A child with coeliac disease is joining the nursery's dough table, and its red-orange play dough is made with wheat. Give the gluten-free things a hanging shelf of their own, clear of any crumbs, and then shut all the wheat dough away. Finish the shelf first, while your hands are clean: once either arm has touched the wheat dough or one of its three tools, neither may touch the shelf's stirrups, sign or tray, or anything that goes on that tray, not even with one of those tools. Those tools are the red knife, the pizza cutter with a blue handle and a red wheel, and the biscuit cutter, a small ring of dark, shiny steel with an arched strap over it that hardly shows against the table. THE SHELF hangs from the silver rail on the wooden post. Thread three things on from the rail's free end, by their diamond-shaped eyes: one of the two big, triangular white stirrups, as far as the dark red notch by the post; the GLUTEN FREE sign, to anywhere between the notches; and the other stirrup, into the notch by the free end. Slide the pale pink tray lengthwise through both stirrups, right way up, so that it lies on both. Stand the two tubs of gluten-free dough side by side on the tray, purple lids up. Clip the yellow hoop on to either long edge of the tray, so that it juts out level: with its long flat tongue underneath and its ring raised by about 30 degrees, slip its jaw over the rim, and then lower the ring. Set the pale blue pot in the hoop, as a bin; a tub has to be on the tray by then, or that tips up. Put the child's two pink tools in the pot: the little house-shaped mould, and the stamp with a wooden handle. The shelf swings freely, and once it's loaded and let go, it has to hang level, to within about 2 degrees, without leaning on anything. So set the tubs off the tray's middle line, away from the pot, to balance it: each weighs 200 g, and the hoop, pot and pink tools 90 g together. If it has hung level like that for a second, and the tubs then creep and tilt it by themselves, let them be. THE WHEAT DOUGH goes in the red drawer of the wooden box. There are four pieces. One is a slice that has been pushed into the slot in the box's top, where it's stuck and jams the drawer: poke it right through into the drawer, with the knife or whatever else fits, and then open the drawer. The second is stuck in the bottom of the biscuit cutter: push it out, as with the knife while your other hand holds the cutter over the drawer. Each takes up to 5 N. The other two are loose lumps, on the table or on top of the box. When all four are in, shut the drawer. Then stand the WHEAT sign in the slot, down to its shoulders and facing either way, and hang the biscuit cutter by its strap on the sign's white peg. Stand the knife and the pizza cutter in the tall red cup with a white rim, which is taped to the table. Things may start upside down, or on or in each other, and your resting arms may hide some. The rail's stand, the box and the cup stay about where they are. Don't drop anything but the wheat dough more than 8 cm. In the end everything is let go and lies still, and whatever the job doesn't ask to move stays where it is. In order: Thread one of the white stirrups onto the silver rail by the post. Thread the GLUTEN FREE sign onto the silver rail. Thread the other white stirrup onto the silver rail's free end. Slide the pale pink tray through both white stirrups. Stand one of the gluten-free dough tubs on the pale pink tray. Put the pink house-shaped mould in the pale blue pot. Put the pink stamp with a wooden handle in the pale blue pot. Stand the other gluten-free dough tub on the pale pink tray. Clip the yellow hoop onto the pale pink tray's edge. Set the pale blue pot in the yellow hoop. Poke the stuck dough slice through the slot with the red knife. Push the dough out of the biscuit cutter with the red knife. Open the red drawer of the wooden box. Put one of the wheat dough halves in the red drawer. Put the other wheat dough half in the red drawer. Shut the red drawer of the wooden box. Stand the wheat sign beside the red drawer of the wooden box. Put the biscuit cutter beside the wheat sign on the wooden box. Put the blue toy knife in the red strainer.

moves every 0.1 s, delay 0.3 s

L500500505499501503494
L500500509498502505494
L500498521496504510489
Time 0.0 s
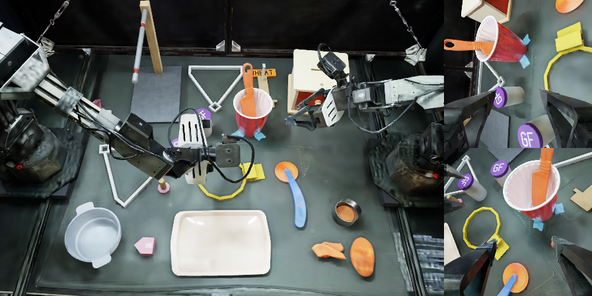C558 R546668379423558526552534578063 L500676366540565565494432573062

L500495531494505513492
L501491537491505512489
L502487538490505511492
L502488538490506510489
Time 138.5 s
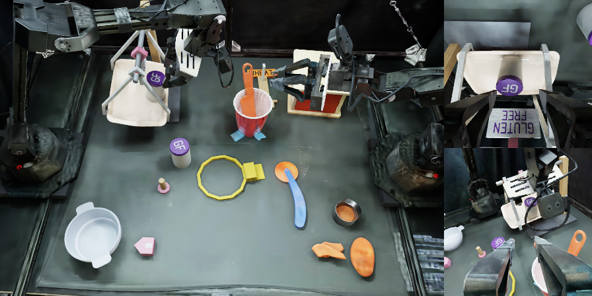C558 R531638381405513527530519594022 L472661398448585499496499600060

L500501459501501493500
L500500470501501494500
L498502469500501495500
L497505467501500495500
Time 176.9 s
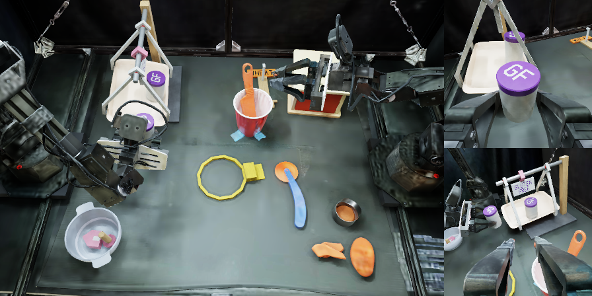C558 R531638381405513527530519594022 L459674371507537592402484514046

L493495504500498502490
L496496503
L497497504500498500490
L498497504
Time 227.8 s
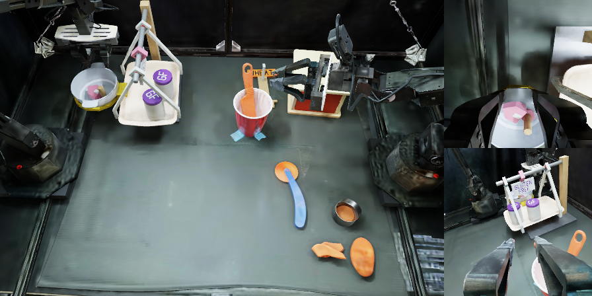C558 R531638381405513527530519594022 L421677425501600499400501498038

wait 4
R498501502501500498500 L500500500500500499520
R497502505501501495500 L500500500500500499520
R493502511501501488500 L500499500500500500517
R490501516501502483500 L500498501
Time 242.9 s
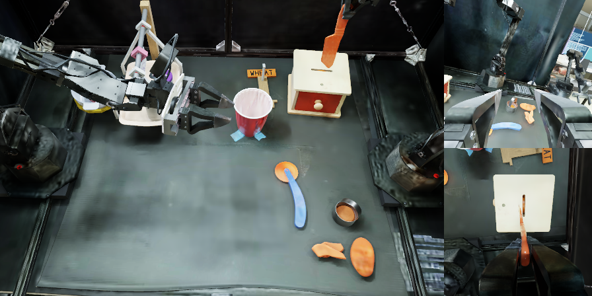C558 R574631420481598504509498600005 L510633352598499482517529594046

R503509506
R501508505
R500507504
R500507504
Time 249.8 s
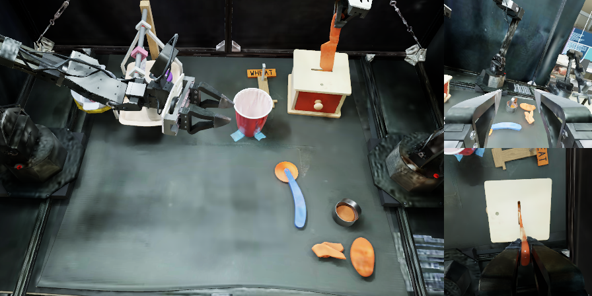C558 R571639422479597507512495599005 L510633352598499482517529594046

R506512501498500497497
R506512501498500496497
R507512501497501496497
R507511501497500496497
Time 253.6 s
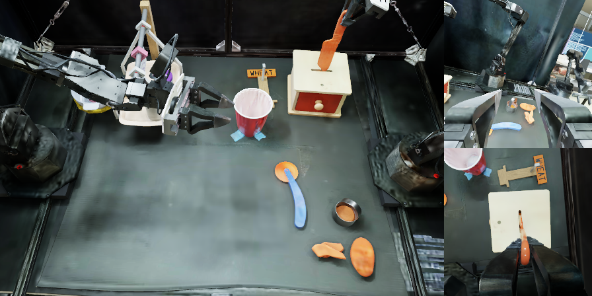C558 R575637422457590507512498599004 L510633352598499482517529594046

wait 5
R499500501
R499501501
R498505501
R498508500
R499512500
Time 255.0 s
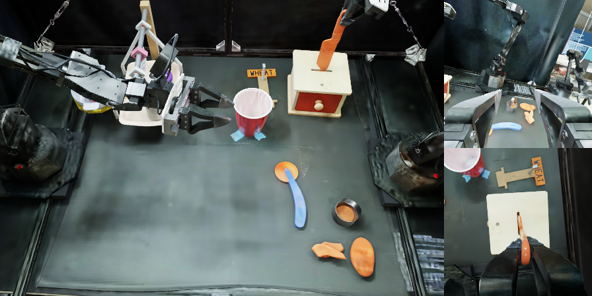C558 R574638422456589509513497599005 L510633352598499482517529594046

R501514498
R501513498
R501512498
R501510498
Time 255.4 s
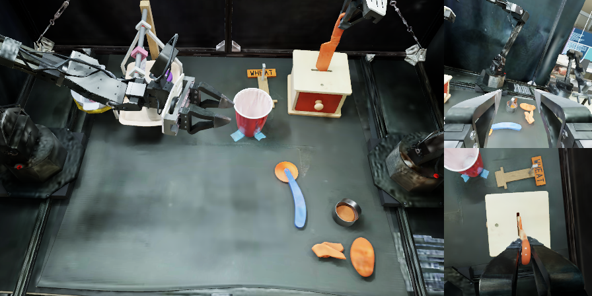C558 R574640423456589509513497599005 L510633352598499482517529594046

R501509498
R501507498
R501507498
R501506498
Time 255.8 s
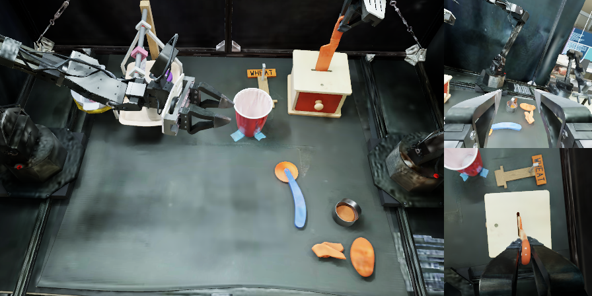C558 R574642422456589509513497599005 L510633352598499482517529594046

R501506498
R500505498
R500503499
R499502499
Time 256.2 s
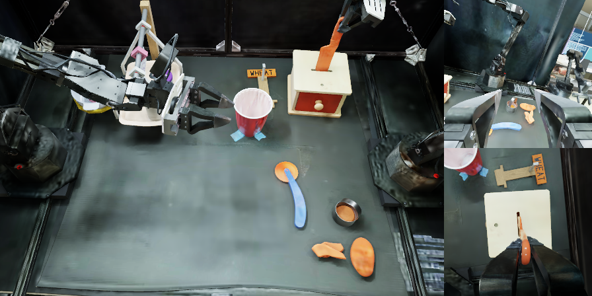C558 R575643422457590509513497599005 L510633352598499482517529594046

R499502499
hold
hold
hold
hold
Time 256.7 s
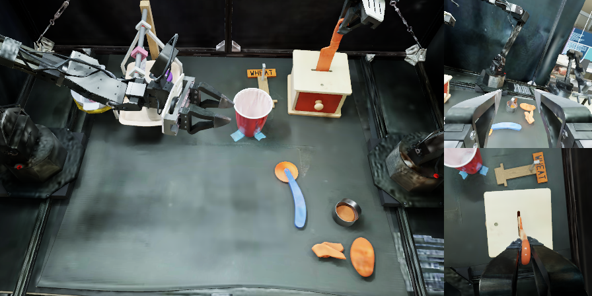C558 R574643422457590508512497599005 L510633352598499482517529594046

hold
R500495500 L508500501501502497500
R500491500 L516502502502504495500
R500482500 L528503506503508492500
R500475501 L536503510503510490500
R499476501 L532502510503509491500
R496474495500497500497 L532503509503511491500
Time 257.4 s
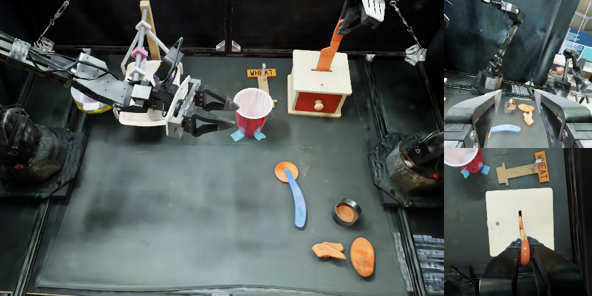C558 R575642422458590507512498599004 L515634351597495476524526593046

R492471489500495499497 L535503509504514489500
R493476489500495499497 L528502510503511491500
R489483480499492498497 L524500511502510491500
R486487472497489497497 L524500508502511491500
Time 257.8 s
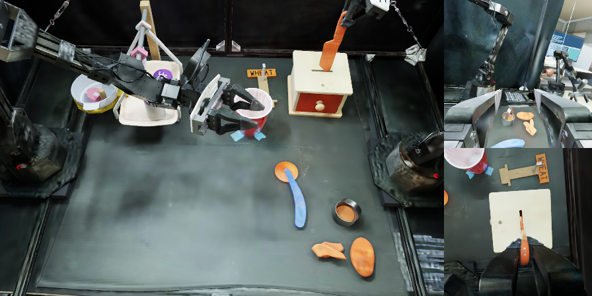C558 R574634419459591504508499600004 L529637354590485460542519589046

R484488469497488497497 L523500508502511491500
R484490467498487498497 L519498508502510491500
R484492466498487499497 L516496506503510491500
R483492464497486499497 L514495505502510491500
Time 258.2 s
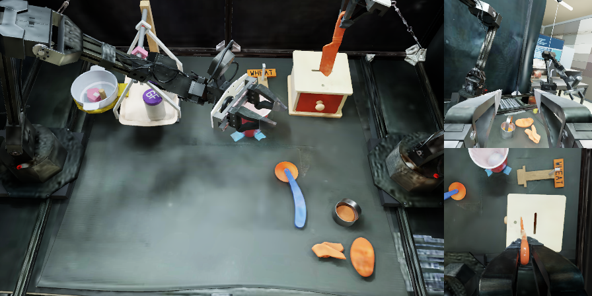C558 R570632410462593495497504600004 L537640355583479449555513583046

R484492462497486499497 L510494505502507494500
R484492462497486500497 L506492506501504495500
R484492462497486500497 L504492505501502496500
R484492461497486501497 L502492505
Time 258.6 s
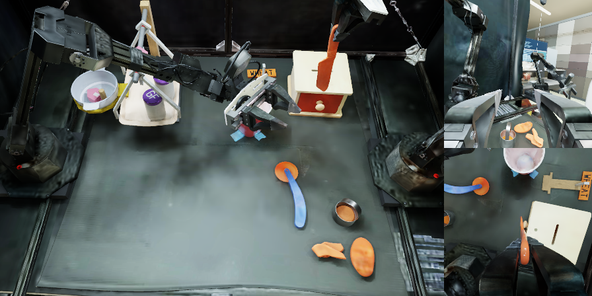C558 R564631398467593484480509597004 L542641355574474438566506575046

R484493461497486501497 L500491506
R485493463497486501497 L500491507
R486493462497486501497 L500490507
R486495461496486500497 L500492506
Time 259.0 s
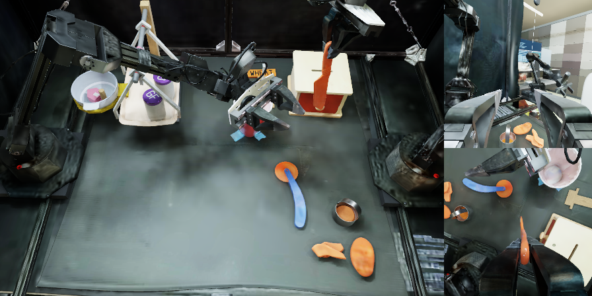C558 R559631384472593474463515592004 L543641355571473435568504573046

R486495462496486500497 L500493503
R486496462496486500497 L499493501
R487495464496487501497 L499494500
R489496468497488501497 L499495500
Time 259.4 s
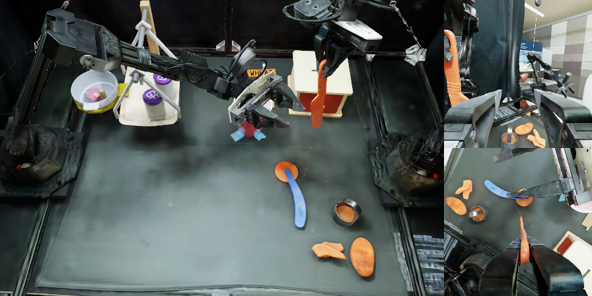C558 R555630370479591465447519583004 L543641356572472436567504574046

R491495474497490501497 L499495499
R492495479498493501497 L499496499
R493495483498494501497
R494495486499495501497
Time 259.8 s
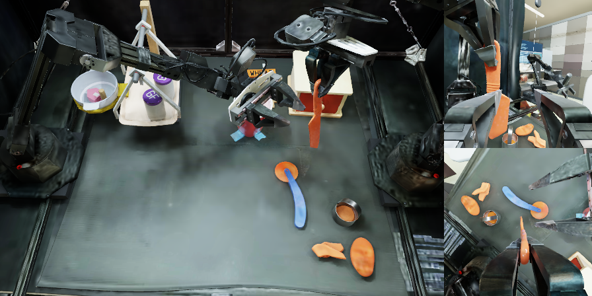C558 R551631358485590459436523573004 L543640356572472436567504574046

R495495489499496501497
R496494491499497502497
R496494491499497502497
R496495491499497501497
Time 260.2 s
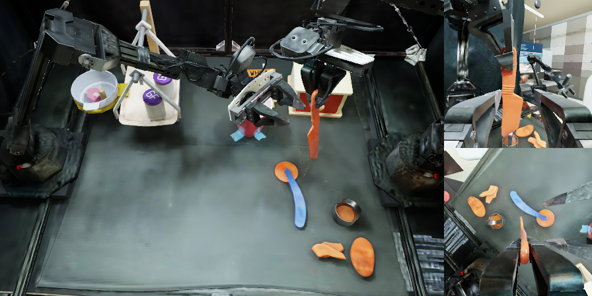C558 R550631353489589456431525568004 L543639356572472436567503574046

R496495493
R497494495
R497495496499499502497
R497495497
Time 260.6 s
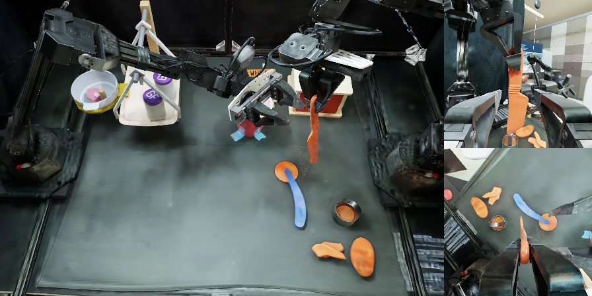C558 R549631351491589455429526566004 L543639356572471436567503574046

R498495498
R498495499
R498495499
R498495499
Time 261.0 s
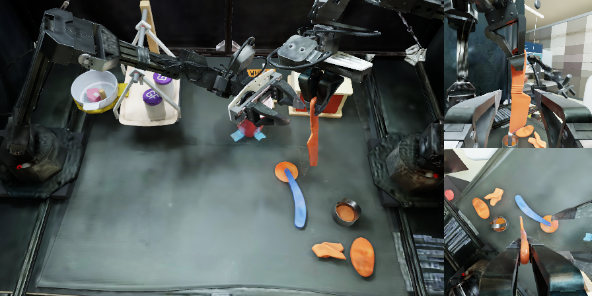C558 R549631350491588454429526565004 L543639356572471436567503574046

R498495499
R499496500
R499497500
R499498500
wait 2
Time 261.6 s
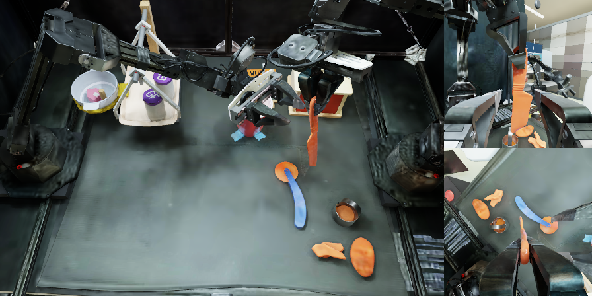C558 R548630349490588454428526565004 L543639356572471436567503574046

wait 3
L504498497
L508497494
L513495489499500501500
L515495486
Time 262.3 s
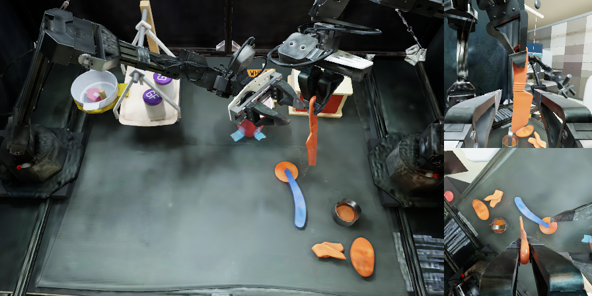C558 R548630349490588454428525565004 L543639356572472436567504574046

L515498486
L513501488
L512504491
L511505493
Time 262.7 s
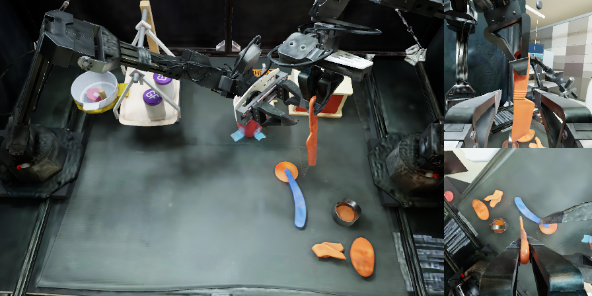C558 R548630349490588454428525565004 L547635353572471437567504574046

L510505494
L510506493
L508506494
L507507495
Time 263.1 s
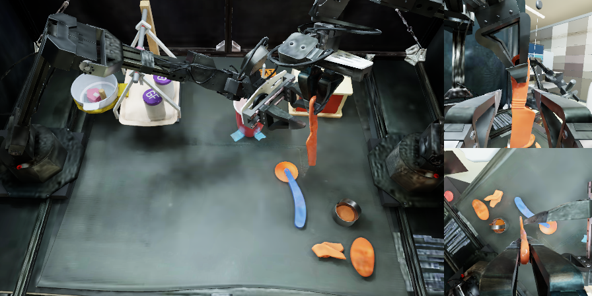C558 R548630349490588454428525565004 L550634351572471437567504575046

L507507496
L506507497
L504507497
L503508497
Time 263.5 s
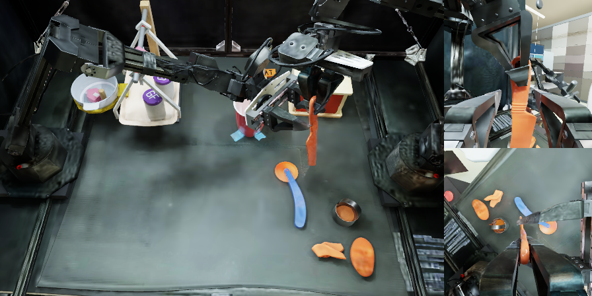C558 R548630349490588454428525565004 L551633350572471437567504575046

L503508498
L503506498
L502503498
L501502499
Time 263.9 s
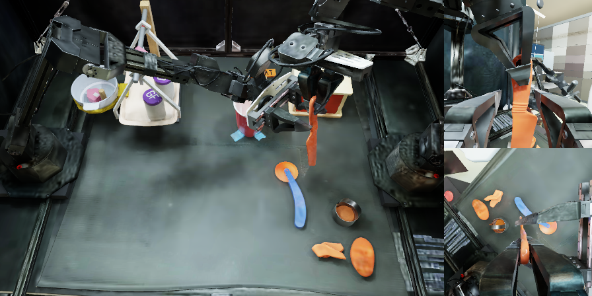C558 R548630349490588454428525565004 L551635349572472437567504574046

hold
hold
hold
L500500501500500500460
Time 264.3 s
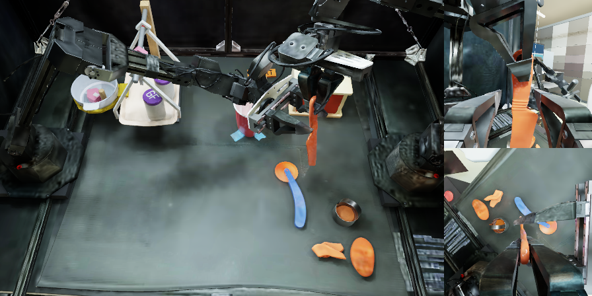C558 R548630349490588454428525565004 L552635349572472437567505574046

L500500500500500500460
L500500500499500500470
L500500502500500501483
L500500502500500501483
L500501502500500501483
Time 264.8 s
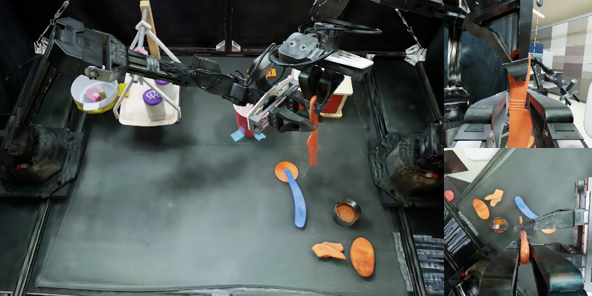C558 R548630350490588454428526565004 L552635348572472436567505574019

L500500502
L500500502
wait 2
L500500502
L501500502
hold
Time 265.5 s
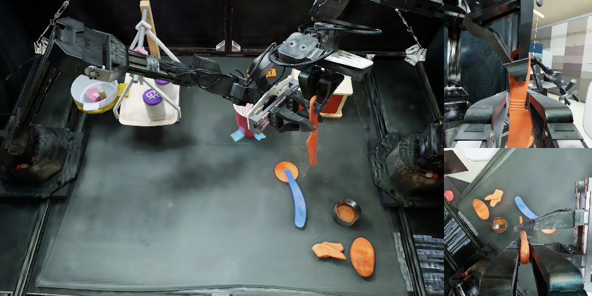C558 R548630350490588454428525565004 L552635348571472436568505573019

R500500500500500500525
R500500499500500500525
R500500499500500500517
R502500499
R502500499 L499498497
R502500500 L499500498
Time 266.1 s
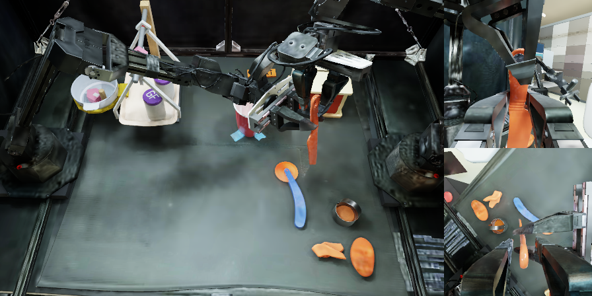C558 R548630350489588454428525565027 L552636349572473437567506574019

L499499498
L499500498
L499500498
R501496502 L500501498
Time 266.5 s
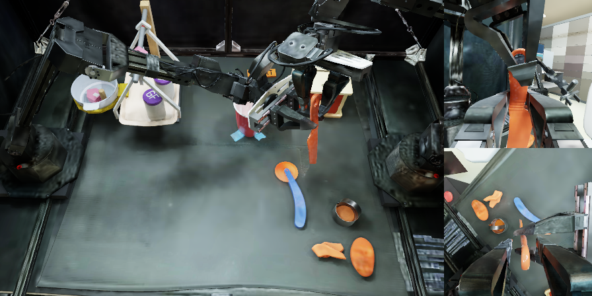C558 R548630350489588454428525565027 L552635349572472437567506574019

R501491505
R502482510
R503474515
R505479522503499499500 L498500501500498500490
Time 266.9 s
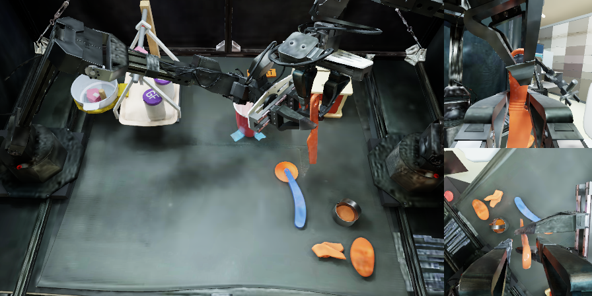C558 R548628349490588454428525564027 L552635349572472436567506574019

R508487526507498498500 L496501502500496500490
R511504529512494496506 L490502506499490501490
R513518531515492494506 L484498511499485500490
R512529530516490492507 L479491513500481500490
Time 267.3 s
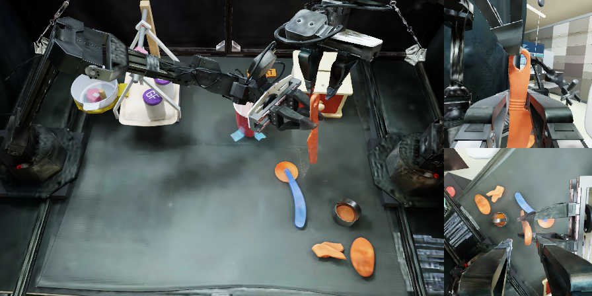C558 R550621355491590457426523563027 L552637350573472438566506575019

R512535527516489489500 L478488516501479501490
R512540524516488487505 L477484518502478501490
R511542522515488487500 L476482519502478501490
R507529515510492491500 L483486512500486501490
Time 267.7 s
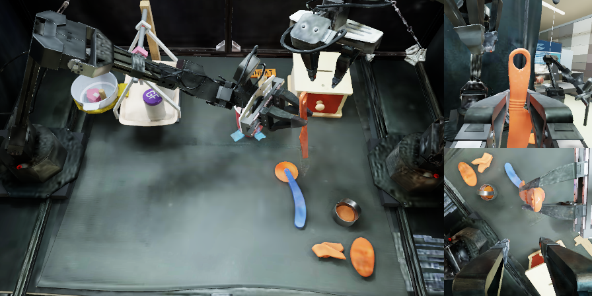C558 R555628365502597475420517558036 L547637355585474455547504588019

R507529514510492490500 L481486513500486502490
R509534516512490489500 L476484517502483502490
R507528512509493491500 L480486512501488502490
R507528512509493491500 L478486512500488502490
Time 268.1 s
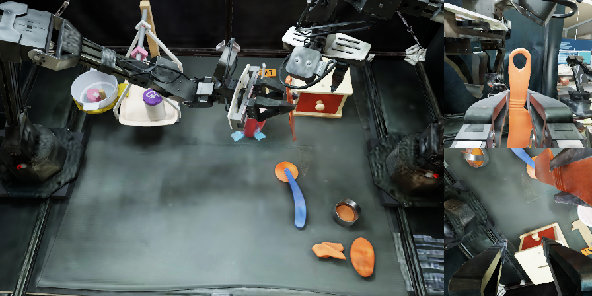C558 R558639372516598492415518549039 L540631361594476477524502597019

R508532515511491490500 L474487516501486503490
R507527513510492491500 L477486513501488502490
R508530514511491490500 L480490509500491502490
R510535517513489489500 L482495508500493503490
